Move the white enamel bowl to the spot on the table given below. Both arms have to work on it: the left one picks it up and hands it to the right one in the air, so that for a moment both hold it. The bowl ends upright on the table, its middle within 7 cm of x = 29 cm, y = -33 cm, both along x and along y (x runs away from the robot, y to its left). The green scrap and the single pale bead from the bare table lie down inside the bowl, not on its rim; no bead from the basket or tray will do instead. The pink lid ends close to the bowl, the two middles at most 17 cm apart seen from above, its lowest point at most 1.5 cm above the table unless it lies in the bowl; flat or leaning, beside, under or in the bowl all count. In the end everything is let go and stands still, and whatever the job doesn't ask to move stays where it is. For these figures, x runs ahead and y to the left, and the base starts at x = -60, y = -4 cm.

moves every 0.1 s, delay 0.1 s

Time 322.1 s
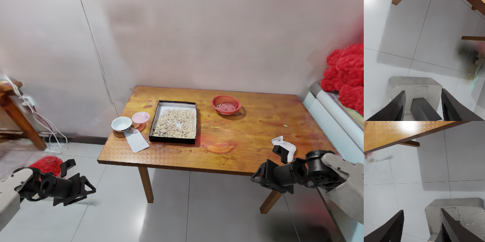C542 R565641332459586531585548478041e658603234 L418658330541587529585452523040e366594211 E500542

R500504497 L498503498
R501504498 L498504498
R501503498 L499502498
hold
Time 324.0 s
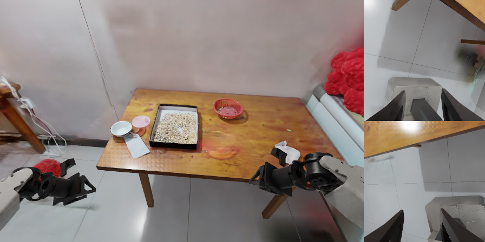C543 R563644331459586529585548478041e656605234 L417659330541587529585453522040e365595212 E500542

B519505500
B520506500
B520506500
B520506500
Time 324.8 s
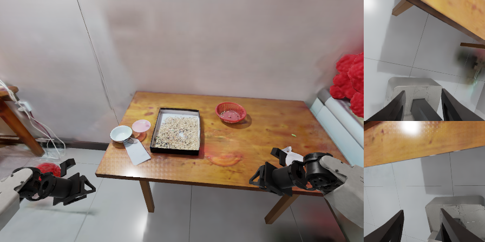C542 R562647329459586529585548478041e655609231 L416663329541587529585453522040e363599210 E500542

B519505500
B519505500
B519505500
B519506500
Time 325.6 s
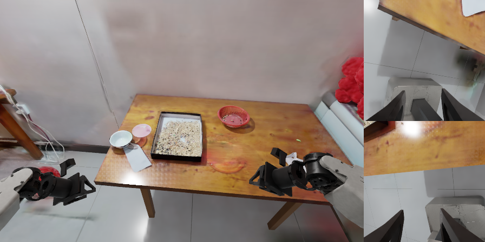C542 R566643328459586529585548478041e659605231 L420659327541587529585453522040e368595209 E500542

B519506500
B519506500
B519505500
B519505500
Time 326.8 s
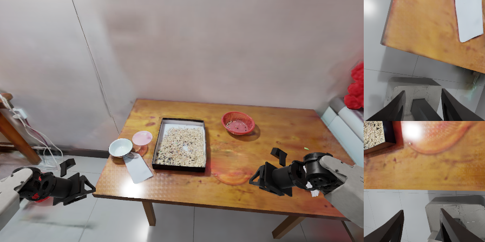C542 R564644332459586529585548478041e657606234 L418660332541587529585453522040e366596214 E500542

B519505500
B519505500
B519505500
B519506500
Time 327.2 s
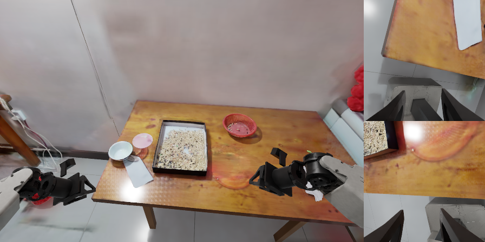C542 R566646329459586529585548478041e659608232 L420662329541587529585453522040e367598211 E500542

B519506500
B519506500
B520506500
B520506500
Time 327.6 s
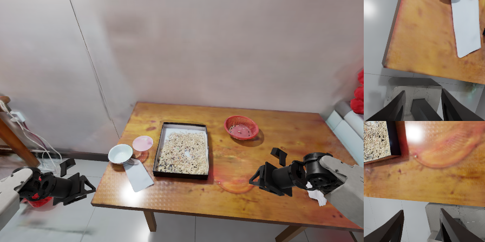C542 R565644330459586529585548478041e658605232 L419659329541587529585453522040e367595211 E500542

B520506500
B519505500
B519505500
B519505500
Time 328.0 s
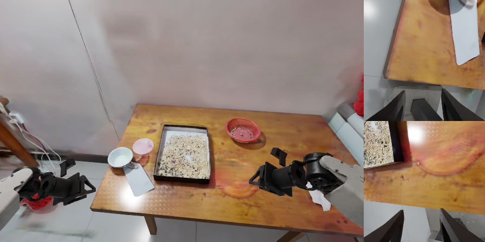C542 R559646324459586529585548478041e653607227 L413662323541587529585453522040e361597205 E500542

B519506500
B519506500
B519506500
B519506500
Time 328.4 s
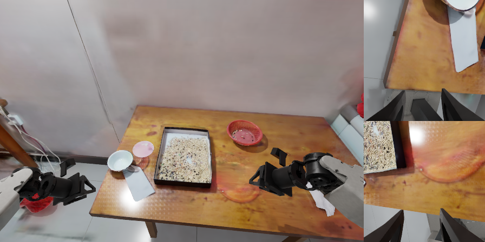C543 R560648330459586529585548478041e653609233 L413663329541587529585453522040e362599211 E500542

B520506500
B520506500
B520506500
B519505500
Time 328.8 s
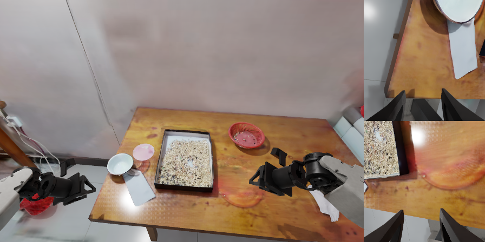C543 R563644328459586529585548478041e656605231 L417660328541587529585453522040e364595210 E500542

B519505500
B519505500
B519506500
B519506500
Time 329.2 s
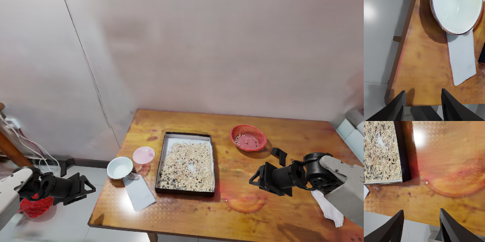C542 R564645332459586529585548479041e658606236 L418661330540587529585453523040e367596211 E500542

B519506500
B519506500
B519506500
B520506500
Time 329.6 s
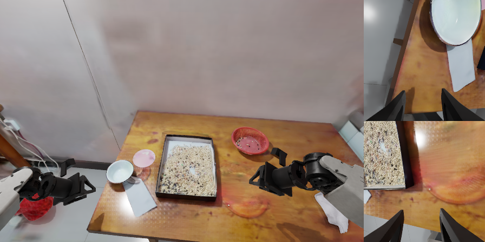C543 R563646326459586530585548477041e655607228 L417662326541587529585453522040e364597208 E500542

B520506500
B520505500
B519505500
B519505500
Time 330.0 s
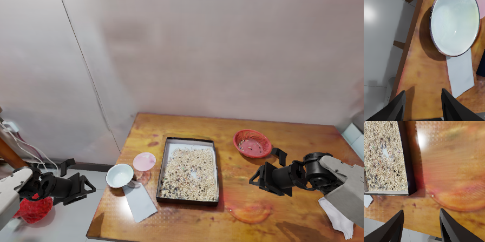C542 R566644329459586529585548478041e660605232 L420659328541587529585453523040e368595209 E500542

B519506500
B519506500
B519506500
B519506500
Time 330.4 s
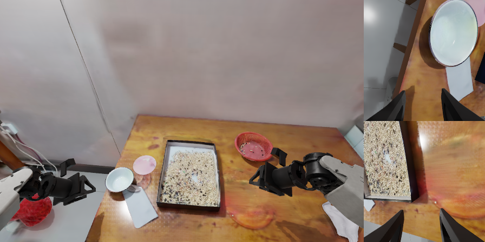C542 R565645331459586529585548478041e658606234 L419660330541587529585453522040e367596212 E500542

B519506500
B519506500
B520505500
B520505500
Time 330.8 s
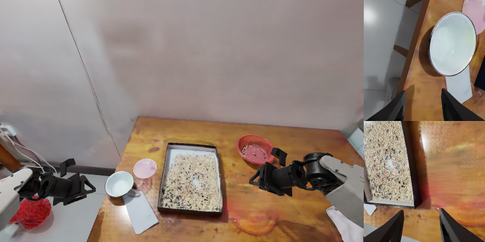C542 R565645329459586529585548478041e658606232 L419661329541587529585453522040e367596210 E500542

B520505500
B519506500
B519506500
B519506500
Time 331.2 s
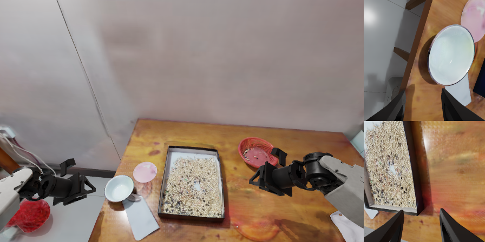C543 R565648330459586529585548478041e658609232 L419664330541587529585453522040e366599211 E500542

B514505500
B510503500
B505502500
hold
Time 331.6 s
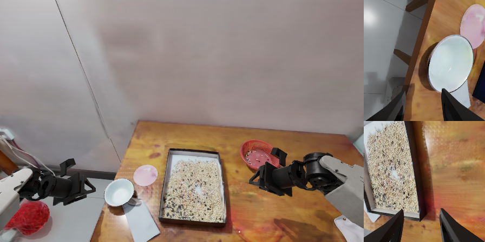C542 R566642330459586529585548479041e661604234 L420658328541587529585453523040e370594209 E500542

hold
hold
L508510502
L515520504
L519524506e506510511
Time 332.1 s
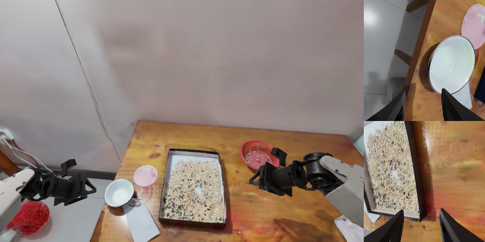C542 R566642330459586529585548479041e661604234 L423662329540587529586454523040e370595210 E500542

L517519507e502503512
L506508508
L500501513503498501500
L504505509e500499509
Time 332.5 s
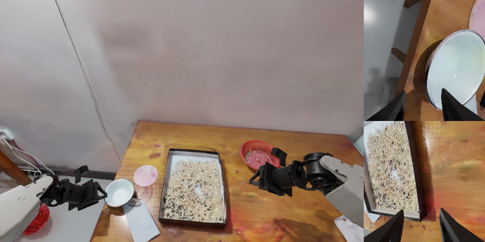C542 R566642330459586529585548479041e661604234 L427669330540587529585453523040e372599213 E500542

L507510504e499497509
L504506502
L497498509
L499499508
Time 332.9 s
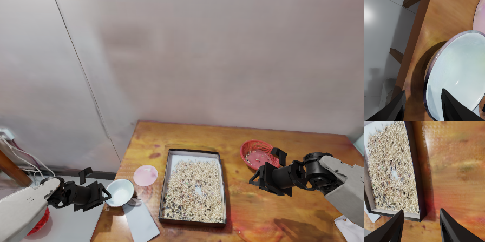C542 R566642330459586529585548479041e661604234 L430673330541587529585452524040e373599215 E500542

L502504505e499495508
L505506503e498495509
L502503503
L496496507
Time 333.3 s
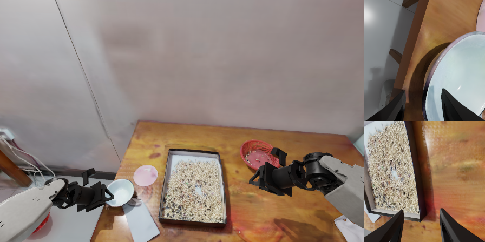C542 R566642330459586529585548479041e661604234 L432676330541587528585452524040e373599217 E500542

L497495506
L499497502
L499498501
L499498501
L499498501
L499498501
L499498501
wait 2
L500499500500500500460
